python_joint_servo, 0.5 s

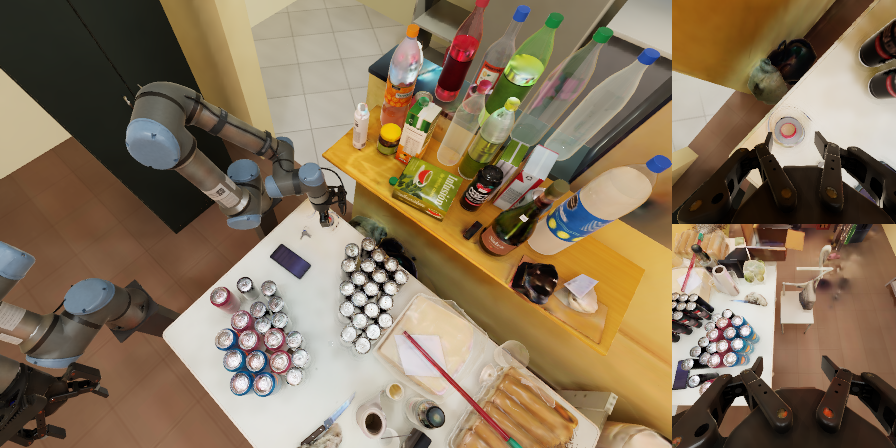R joints -72 -54 -112 -76 82 14, 375 -370 421, 49 0 -87, 2 -100 1, 88. L joints -43 -74 -151 -36 90 2, 305 435 52, 12 11 -99, 69 -72 0, 66. Camera 710 6 1180, -28 34 -90, 75 66 1
right.servo_j([-1.258, -0.937, -1.947, -1.333, 1.427, 0.241])
right.gripper.move(0.088)
left.servo_j([-0.758, -1.285, -2.632, -0.630, 1.566, 0.034])
left.gripper.move(0.066)

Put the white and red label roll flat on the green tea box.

left.servo_j([-0.738, -1.304, -2.646, -0.588, 1.560, 0.045])
left.gripper.move(0.067)
